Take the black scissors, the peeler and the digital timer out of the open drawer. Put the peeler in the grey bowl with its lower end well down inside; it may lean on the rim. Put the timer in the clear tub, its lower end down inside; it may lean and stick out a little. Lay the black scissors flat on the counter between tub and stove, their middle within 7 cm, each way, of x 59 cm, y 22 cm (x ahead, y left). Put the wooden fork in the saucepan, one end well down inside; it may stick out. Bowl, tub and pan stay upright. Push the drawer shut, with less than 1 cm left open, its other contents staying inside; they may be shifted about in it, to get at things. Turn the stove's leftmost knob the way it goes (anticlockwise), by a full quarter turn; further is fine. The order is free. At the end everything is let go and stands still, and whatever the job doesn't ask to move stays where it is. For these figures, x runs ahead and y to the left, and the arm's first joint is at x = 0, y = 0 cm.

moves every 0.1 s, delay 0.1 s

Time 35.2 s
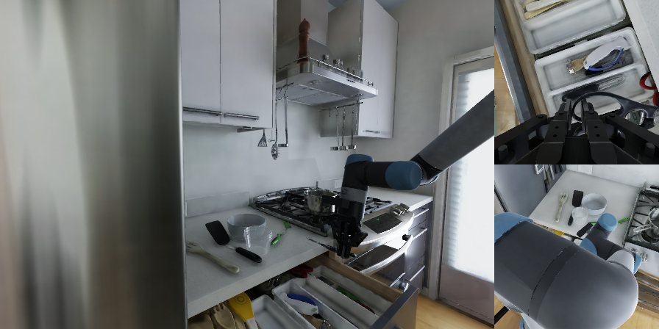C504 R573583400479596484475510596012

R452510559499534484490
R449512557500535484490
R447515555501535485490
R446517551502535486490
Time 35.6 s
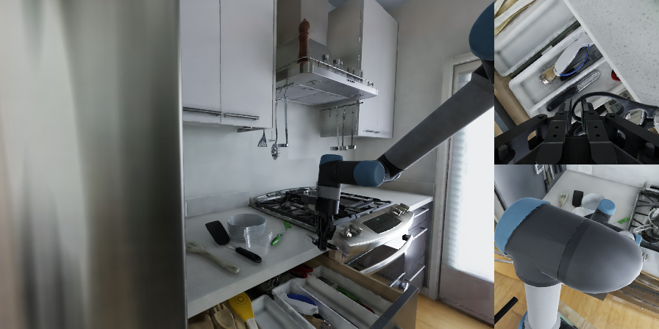C504 R562585414488599488505513599012

R447518547503534487490
R448519542504532489490
R451519536504529490490
R456519530504526491490
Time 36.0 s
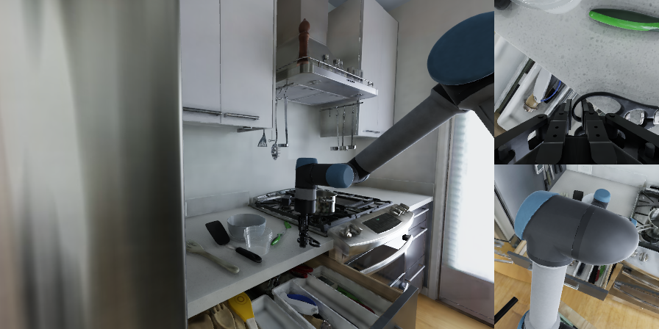C504 R551588425495600492531509595012

R462517524504522493490
R469515518504518494490
R477511512503513496490
R485508506502508497490
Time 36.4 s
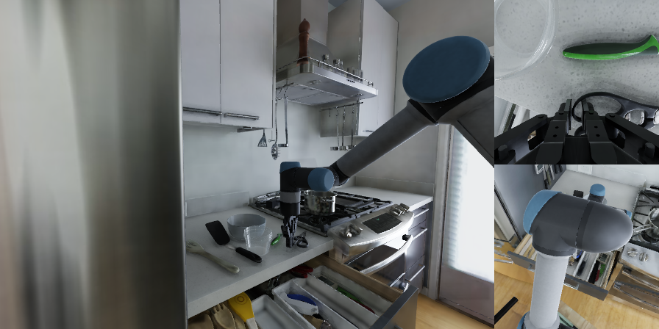C504 R540592434501600497552502585012

R491506502501505498490
R495504499
R497503498
R498502498
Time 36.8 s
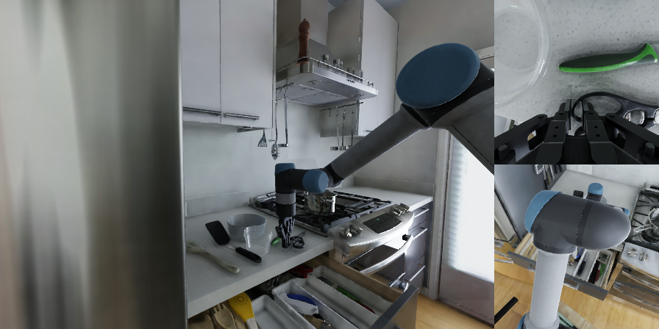C504 R538593435503600499557500582012

R498502497
R499502498
R499502498
hold
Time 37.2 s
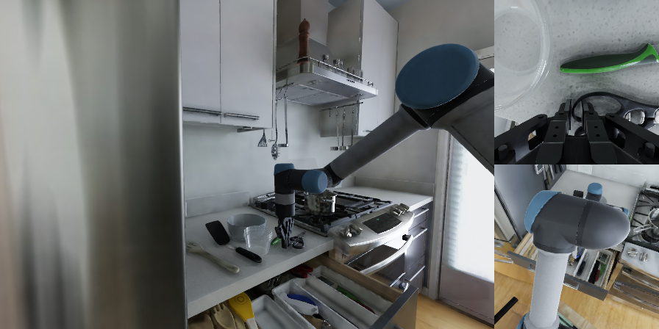C504 R537594435503600498557499582012

hold
hold
R500500500500500500518
R500499500500500500518
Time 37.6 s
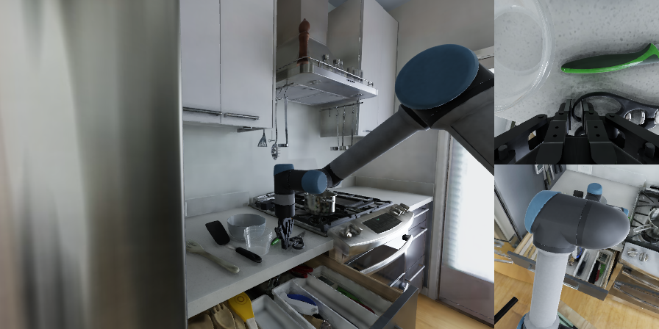C504 R537594435503600498557500582012

R500499500500500500518
R500499500500500500518
R500499500500500500514
hold
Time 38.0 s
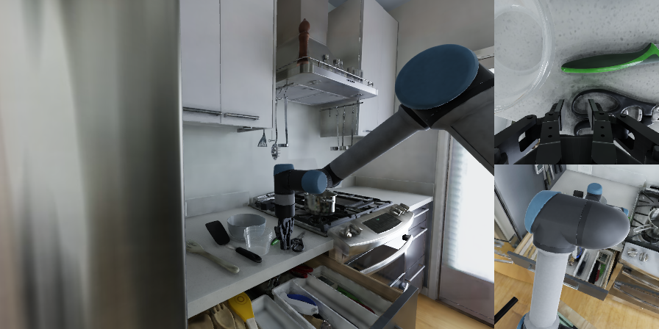C504 R537594434503600498557500582029

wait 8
R500494500
R500488499
R500482498
R500478497
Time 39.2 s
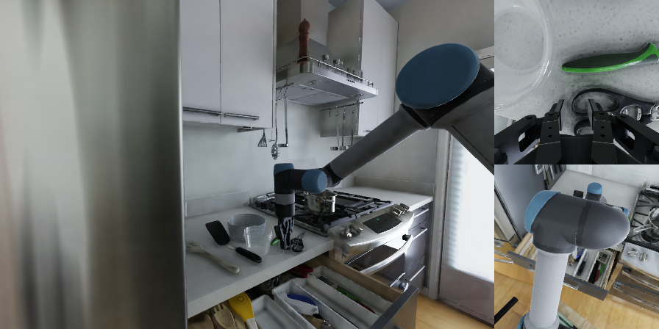C504 R537593434503600498557500582030

R499476497
R499475497
R499479497
R499478497
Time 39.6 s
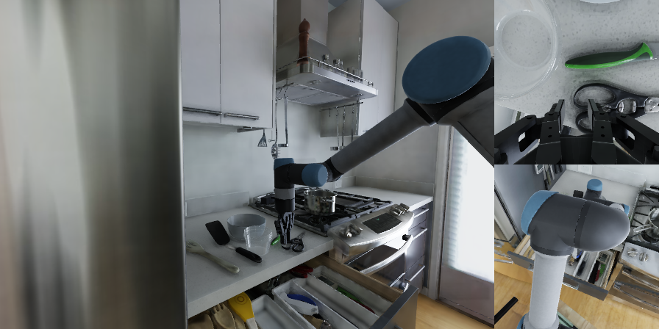C504 R537588434503600498557500582030

R499478497
R500477497
R500476497
R500475497
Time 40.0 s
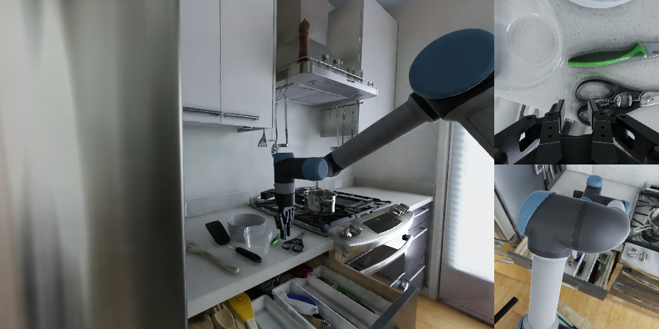C504 R537583433503600498557500582030

R499475497
R499478497
R499478497500500501540
R499478497500500501540
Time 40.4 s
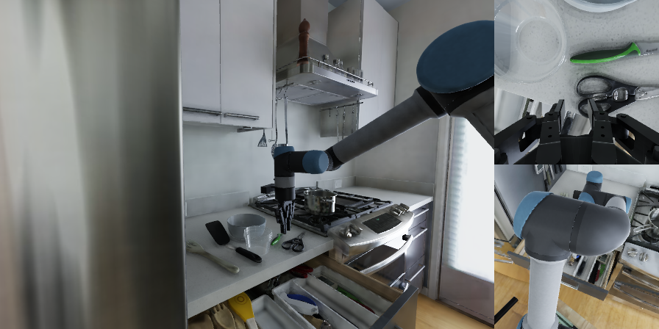C504 R537577432503600498557500582030

R499477497500500501540
R499476497500500500540
R499480497500500500540
R500485498500500500526
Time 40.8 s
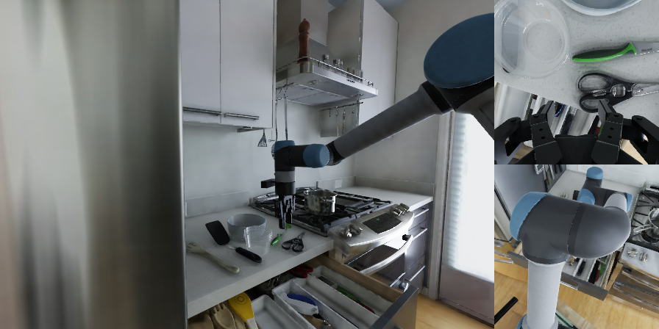C504 R536572432503600498557500582061

R500491499500500500512
R500495499500500500510
R500497500
hold
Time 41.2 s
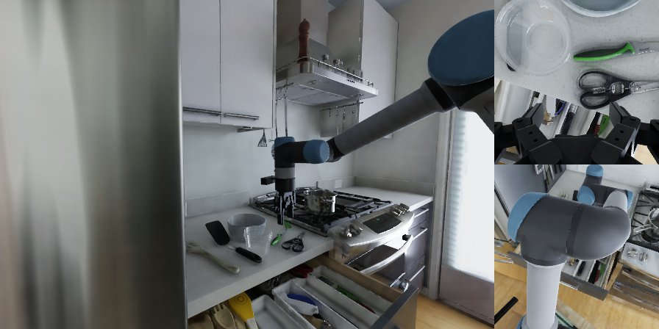C504 R536569431503600498557500582080

hold
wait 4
R502502498500499500500
R505507493500495500500
R511514485500490500500
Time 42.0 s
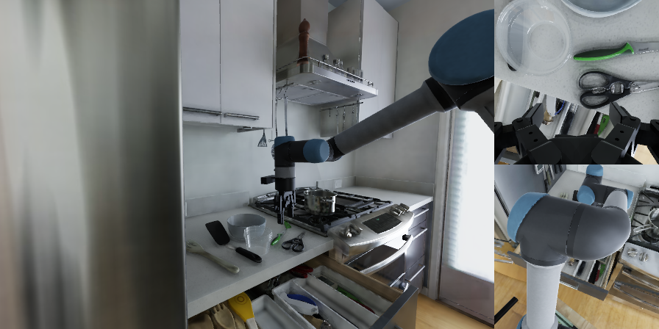C504 R536569431503600498557500582080

R519523474500483501500
R528532463500476501500
R537540451500470501500
R546546440500464501500
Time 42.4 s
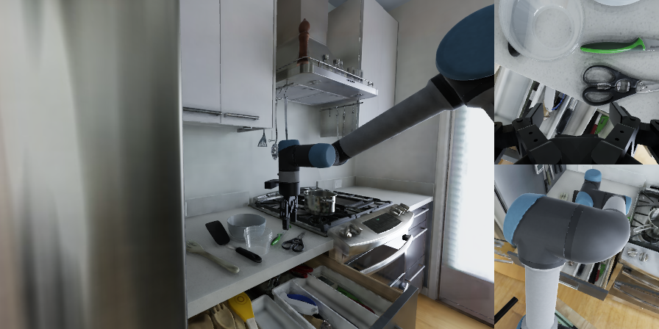C504 R539572427503600498549500587080

R553550430499460501500
R560552421499456501500
R566552414500454502500
R570550409500453502500
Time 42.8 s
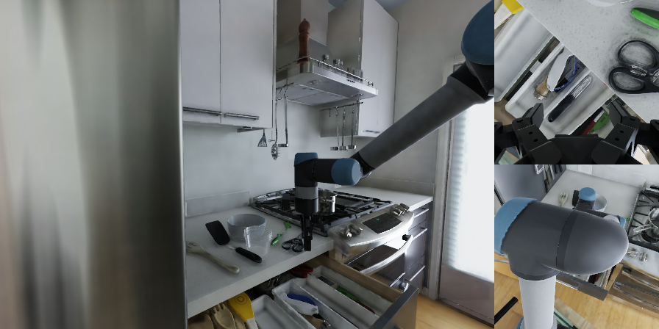C504 R552585411502600499516501599080

R573547406500454502500
R573542406500455501500
R571537409500458501500
R566531415500461501500
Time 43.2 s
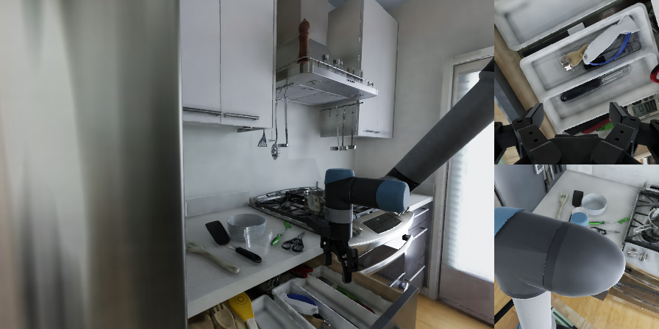C504 R569596389501600499478501597080

R559525425500466501500
R549520438500472501500
R537514454500480500500
R524509470500487500500
